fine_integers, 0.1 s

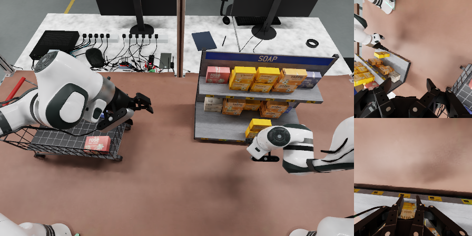R 450 -389 73, 36 -14 -92, 4 99 -13, 35. L 390 143 392, 13 -48 -87, -24 84 -50, 89. Camera -6 10 1011, 54 1 -84, 2 -100 0
45034,-38922,7298,282,27623,-1932,3467,38970,14314,39162,-4058,29448,-7803,8920

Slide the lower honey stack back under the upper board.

45004,-39385,7130,414,27616,-2098,3504,38944,14328,39179,-4079,29436,-7803,8920
